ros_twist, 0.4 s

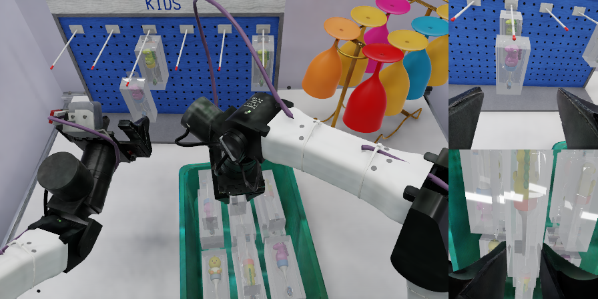R 261 6 167, 37 8 -92, 17 -98 -2, 29. L 364 222 271, 97 -11 20, -13 -98 12, 83. Camera -122 -4 751, 65 5 -76, 2 -100 -4

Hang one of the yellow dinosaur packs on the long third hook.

right_twist: {linear: {x: 0.036, y: 0.086, z: 0.057}, angular: {x: 0.42, y: -0.38, z: 0.32}}
right_gripper: {position: 0.016}
left_twist: {linear: {x: -0.078, y: -0.045, z: 0.018}, angular: {x: -0.45, y: 0.36, z: -0.43}}
left_gripper: {position: 0.082}
